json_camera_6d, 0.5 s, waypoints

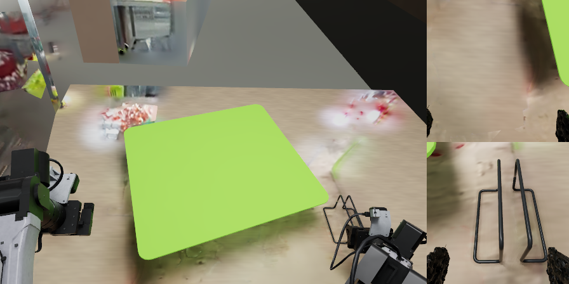R 447 267 943, 1 -14 99, 100 6 0, 75. L -325 183 692, -6 40 92, 100 0 7, 94. Camera 906, 4 -77 -64
{"right": {"position": [0.447, 0.267, 0.943], "rotation": [0.063, -0.988, -0.140, 0.998, 0.063, 0.001], "gripper": 0.075}, "left": {"position": [-0.325, 0.183, 0.692], "rotation": [-0.026, -0.918, 0.396, 0.998, 0.002, 0.069], "gripper": 0.094}}

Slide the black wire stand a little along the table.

{"right": {"position": [0.466, 0.266, 0.964], "rotation": [0.060, -0.968, -0.245, 0.998, 0.057, 0.016], "gripper": 0.076}, "left": {"position": [-0.325, 0.183, 0.692], "rotation": [-0.026, -0.918, 0.396, 0.998, 0.002, 0.069], "gripper": 0.094}}
